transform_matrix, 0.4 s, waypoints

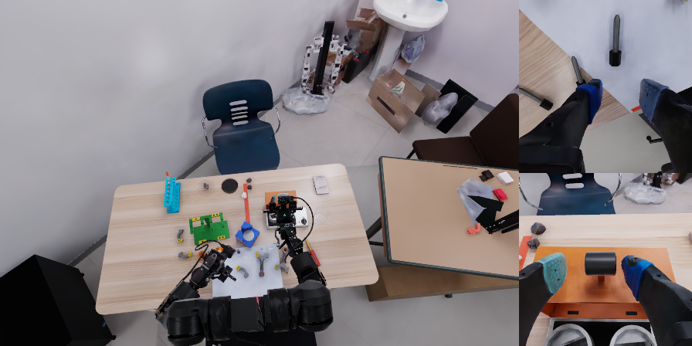R 464 -159 141, 93 -2 -37, -3 -100 -1, 46. L 183 130 55, -7 5 -100, -63 -78 1, 30. Camera -42 -37 1251, 50 -3 -87, -11 -99 -2
right matrix: 0.374 -0.028 0.927 0.464 -0.016 -1.000 -0.024 -0.159 0.927 -0.006 -0.374 0.141; gripper: 0.046
left matrix: 0.776 -0.627 -0.070 0.183 -0.625 -0.779 0.045 0.130 -0.083 0.009 -0.997 0.055; gripper: 0.030

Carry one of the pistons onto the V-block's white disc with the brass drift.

right matrix: 0.382 -0.037 0.923 0.426 -0.011 -0.999 -0.035 -0.160 0.924 0.003 -0.382 0.154
left matrix: 0.776 -0.627 -0.065 0.179 -0.625 -0.779 0.054 0.133 -0.084 -0.001 -0.996 0.011; gripper: 0.029
